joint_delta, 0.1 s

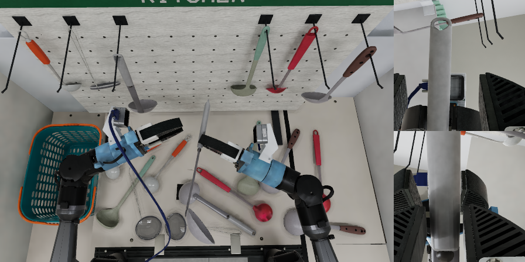R joints 11 73 -74 89 51 -6, 316 -25 451, 46 89 4, 17 -4 -98, 24. L joints -6 83 -86 -91 63 3, 349 40 466, 39 -92 6, -17 -1 99, 46. Camera 148 4 1021, 32 -2 -95, -2 -100 1

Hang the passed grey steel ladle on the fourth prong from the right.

R505511485510499502476 L502507502488506509502
